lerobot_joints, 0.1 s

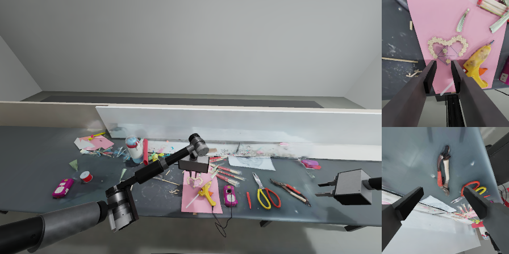R joints 96 -53 -51 -95 54 113 117, 434 -630 134, 31 29 -91, -68 73 0, 60. L joints -125 -111 149 -71 -21 105 -55, 537 -14 86, -1 1 -100, -17 -99 -1, 21. Torso joints 552. Base. Camera 139 1 770, 77 0 -63, 0 -100 0
{"right_j1.pos": 96.5, "right_j2.pos": -53.3, "right_j3.pos": -51.0, "right_j4.pos": -94.7, "right_j5.pos": 53.7, "right_j6.pos": 112.6, "right_j7.pos": 116.8, "right_grip.pos": 73, "left_j1.pos": -124.7, "left_j2.pos": -110.9, "left_j3.pos": 149.3, "left_j4.pos": -70.5, "left_j5.pos": -20.8, "left_j6.pos": 105.3, "left_j7.pos": -55.4, "left_grip.pos": 26, "t1.pos": 551.5, "forward.pos": 0.0, "left.pos": 0.0, "turn_left.pos": 0.0}

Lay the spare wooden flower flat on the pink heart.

{"right_j1.pos": 96.5, "right_j2.pos": -53.3, "right_j3.pos": -51.0, "right_j4.pos": -94.7, "right_j5.pos": 53.7, "right_j6.pos": 112.6, "right_j7.pos": 116.8, "right_grip.pos": 74, "left_j1.pos": -126.1, "left_j2.pos": -111.6, "left_j3.pos": 148.5, "left_j4.pos": -73.4, "left_j5.pos": -21.7, "left_j6.pos": 109.3, "left_j7.pos": -56.5, "left_grip.pos": 24, "t1.pos": 551.5, "forward.pos": 0.0, "left.pos": 0.0, "turn_left.pos": 0.0}
